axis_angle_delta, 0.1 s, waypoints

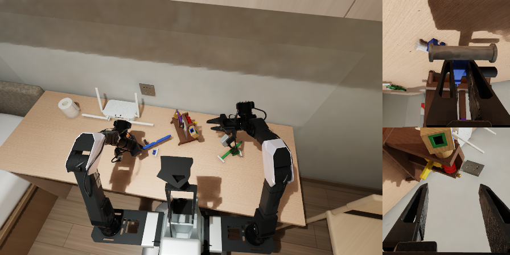R 402 -105 222, 23 86 -46, 2 47 88, 49. L 345 241 56, 27 -41 -87, 83 55 -1, 13. Camera -130 -29 989, 56 2 -83, 5 -100 2

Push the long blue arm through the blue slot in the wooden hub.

right position: -0.3 0.5 0.0; rotation: 0.55 0.08 0.83 0.3; gripper: 6.9
left position: 0.3 -0.2 0.3; rotation: 0.02 -0.64 -0.77 2.8; gripper: 0.0
